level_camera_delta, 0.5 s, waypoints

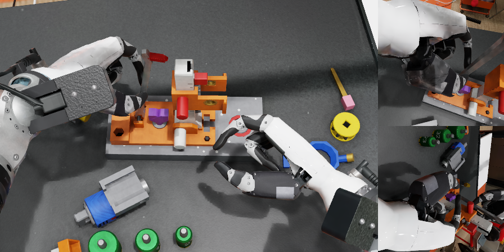R 34 621 222, -97 25 -1, -5 -16 99, 16, tips 11 90 181, 0 120 181, -11 82 116, -28 85 117, -46 87 119. L -56 637 319, 66 75 -3, -3 -2 -100, 7, tips 6 -91 180, -4 -116 176, -16 -83 118, -33 -83 117, -51 -87 118. Camera 769, 0 92 39, 100 0 0

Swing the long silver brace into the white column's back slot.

R500500500500500500507t500500500i500499500 L496511498500498500493t500500500
